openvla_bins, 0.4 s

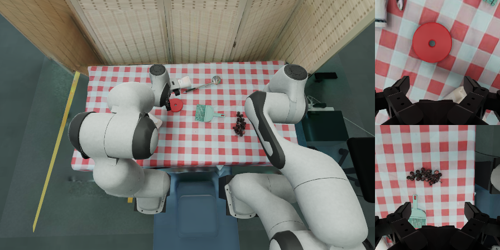R 316 -50 861, -2 33 94, -7 94 -33, 85. L -125 -133 1103, 1 31 95, 33 90 -30, 85. Camera 1110, 0 -32 -95

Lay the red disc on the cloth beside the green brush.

128 128 128 128 128 128 255 128 128 129 127 127 128 255
